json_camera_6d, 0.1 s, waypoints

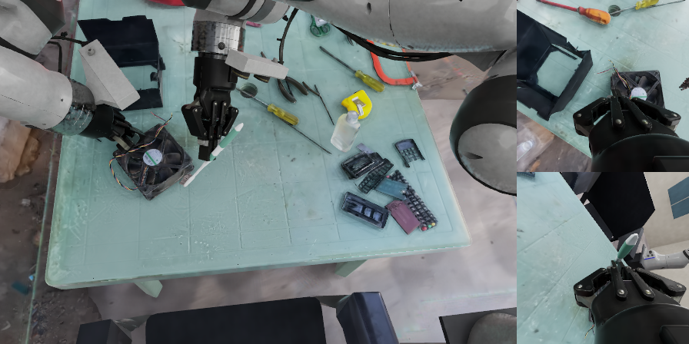R -91 -34 654, -12 96 23, -53 13 -84, 11. L -248 -75 746, 30 15 94, 60 74 -31, 5. Camera 705, 6 -42 -90
{"right": {"position": [-0.091, -0.034, 0.654], "rotation": [0.841, 0.227, -0.492, -0.527, 0.133, -0.840], "gripper": 0.011}, "left": {"position": [-0.248, -0.075, 0.746], "rotation": [0.740, -0.660, -0.129, 0.603, 0.736, -0.308], "gripper": 0.005}}

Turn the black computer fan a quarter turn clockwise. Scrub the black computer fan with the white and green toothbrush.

{"right": {"position": [-0.091, -0.034, 0.654], "rotation": [0.841, 0.225, -0.492, -0.527, 0.135, -0.839], "gripper": 0.000}, "left": {"position": [-0.249, -0.073, 0.749], "rotation": [0.739, -0.662, -0.122, 0.607, 0.733, -0.307], "gripper": 0.020}}
